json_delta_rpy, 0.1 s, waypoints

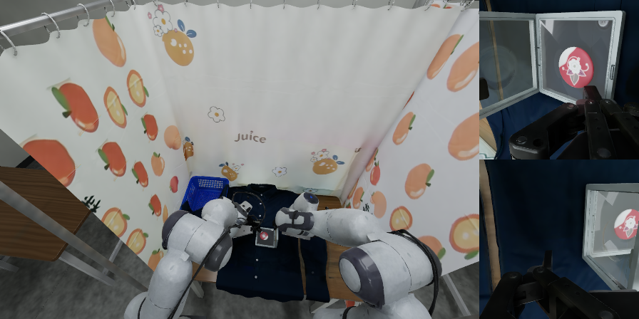R 458 -168 85, 2 21 -98, 9 97 21, 81. L 483 -48 22, -6 -65 -75, 7 75 -66, 0. Camera -50 42 1152, 70 3 -71, 4 -100 -1

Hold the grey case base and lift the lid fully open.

{"right": {"position": {"x": -6.2, "y": -17.3, "z": 8.3}, "rotation": {"roll": 1.5, "pitch": 0.3, "yaw": 0.4}}, "left": {"position": {"x": -0.1, "y": 0.0, "z": 0.2}, "rotation": {"roll": 0.0, "pitch": -0.2, "yaw": -0.1}, "grip": 0.00}}
